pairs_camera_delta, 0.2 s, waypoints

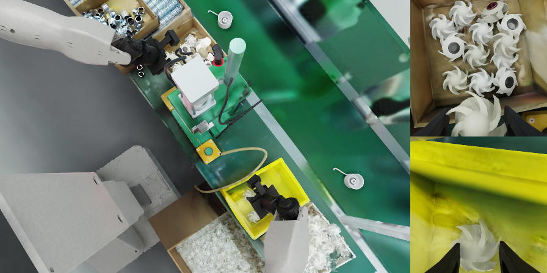R 169 212 1065, -41 -5 91, 74 -60 30, 35. L -130 -265 1016, 41 -14 90, 52 85 -10, 50. Camera 1117, -1 -11 -99

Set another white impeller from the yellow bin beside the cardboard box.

R: position x=+4 y=-4 z=+1 rotation rx=+0.1 ry=+0.3 rz=+0.4 grip=+13 | L: position x=+1 y=-1 z=+0 rotation rx=+0.0 ry=+0.2 rz=-0.1 grip=-42
